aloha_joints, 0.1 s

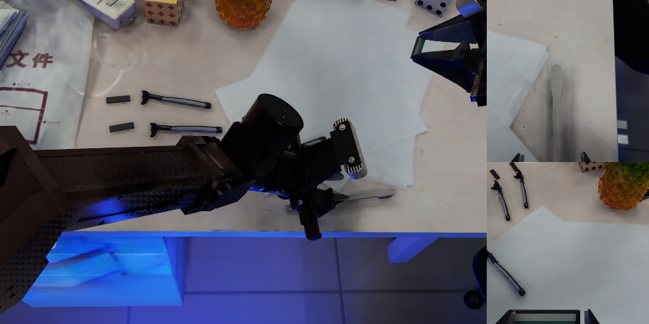R joints -15 104 94 -64 -56 -73, 406 -265 204, 34 76 -56, 91 -41 0, 37. L joints -51 120 75 8 24 20, 281 -172 53, 10 -82 -57, -99 -12 -1, 29. Camera -1 -1 697, 44 -5 -89, -1 -100 5
[-0.896, 2.099, 1.313, 0.137, 0.425, 0.353, 0.33, -0.270, 1.809, 1.632, -1.114, -0.973, -1.275, 0.42]

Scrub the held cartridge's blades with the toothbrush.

[-0.921, 2.200, 1.352, 0.209, 0.403, 0.326, 0.33, -0.270, 1.809, 1.632, -1.114, -0.973, -1.275, 0.00]
